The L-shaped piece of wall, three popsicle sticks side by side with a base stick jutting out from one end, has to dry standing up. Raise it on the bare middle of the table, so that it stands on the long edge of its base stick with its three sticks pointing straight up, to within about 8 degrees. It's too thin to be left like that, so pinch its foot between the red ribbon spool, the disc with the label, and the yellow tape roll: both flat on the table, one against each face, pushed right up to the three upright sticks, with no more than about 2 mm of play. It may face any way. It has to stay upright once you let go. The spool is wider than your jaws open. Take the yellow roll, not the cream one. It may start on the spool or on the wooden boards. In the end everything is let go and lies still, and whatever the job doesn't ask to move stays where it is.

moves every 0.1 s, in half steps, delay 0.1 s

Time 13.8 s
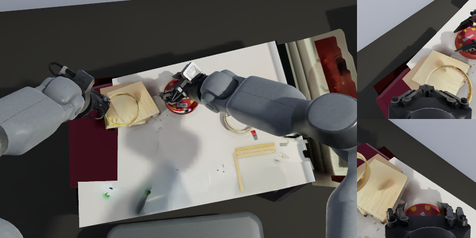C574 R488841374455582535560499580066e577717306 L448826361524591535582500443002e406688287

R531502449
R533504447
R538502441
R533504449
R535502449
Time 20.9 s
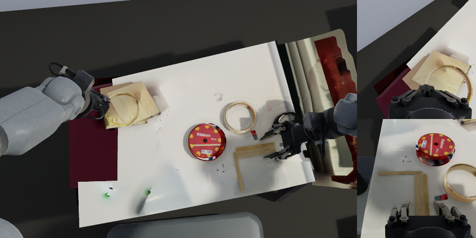C574 R556844328443582491484500599052e618704289 L448826361524591535582500443002e406688287

R500504500
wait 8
R502502498500500502460
R502502498500500502460
R504504500500500500460
R502502502500500498472
R502502500500500498472
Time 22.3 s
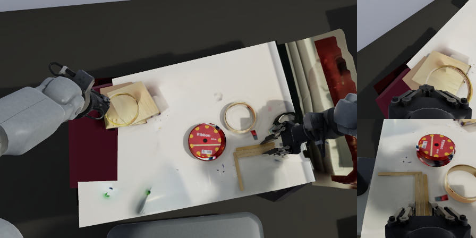C574 R556844328443581491484500599029e618704289 L448826361524591535582500443002e406688287

R502502500500500500472
hold
R504502500
hold
hold
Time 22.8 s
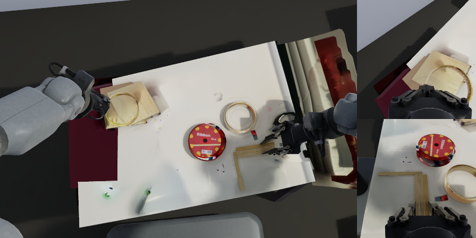C574 R556844328443581491484500599029e617703290 L448826361524591535582500443002e406688287

R497486508503490492490
R492468517504478484490
R479450526506470482490
R473442534508468483490
R473442532510466483490
R473442532510466483490
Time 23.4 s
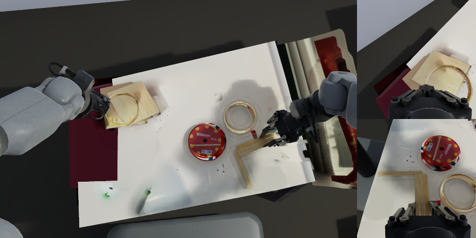C574 R554835333461591483460500592029e611694295 L448826361524591535582500443002e406688287

R470452523509468485490
R466462519511466485490
R465476509512466483490
R459482506513466485490
R457486504513466485490
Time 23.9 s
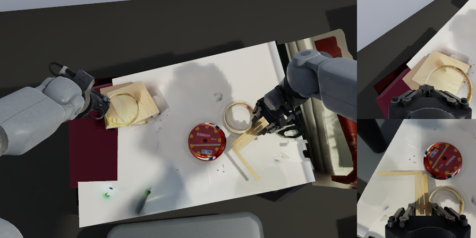C574 R548827337481597484436500576029e601685301 L448826361524591535582500443002e406688287

R462486502513466485490
R460486502515466487490
R460486502515466487490
R460486500515466489490
R460486502517466490490
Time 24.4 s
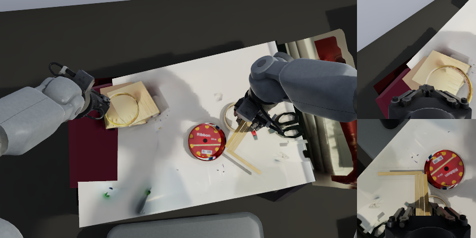C574 R539825339497600496416500554029e589678306 L448826361524591535582500443002e406688287

R464488501517468490490
R462488498517466492490
R462488500517466492490e469484505
R464488501519466494490
R460488498518468496490
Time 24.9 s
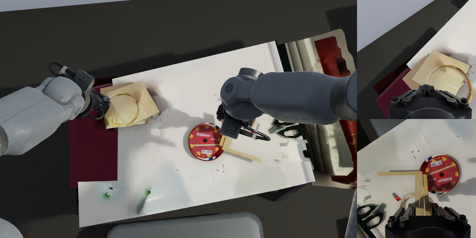C574 R531822341504599514404500527029e579674308 L448826361524591535582500443002e406688287

R462488496518468496490
R462488498518466496490
R466488497518466498490
R466488499518468500490e494500501
R468490499518468500490e500506502
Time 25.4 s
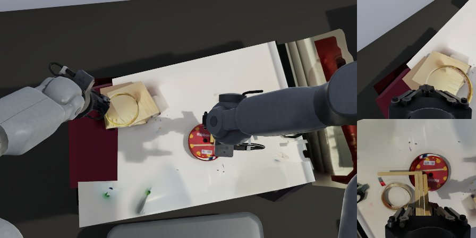C574 R522819343499594533400500498029e573671308 L448826361524591535582500443002e406688287

R464492497518470502490
R467494493518468502490
R468494495518468504490
R470492497518468504490e510512501
R472492499520468504490e520516502 L516506500
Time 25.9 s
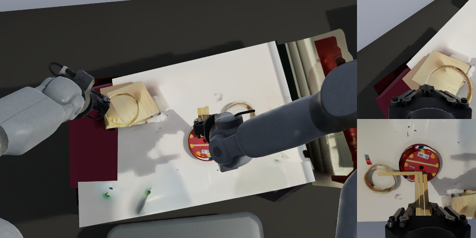C574 R512816344484586548405501468029e571671309 L448826361524591535582500443002e406689287

R472494495517472508490 L532510497
R474496496515470507490 L553514495
R474496498515470507490 L559516494
R476498498515470509490e534528499 L561518492
R478500496515468509490e550536499 L559518490
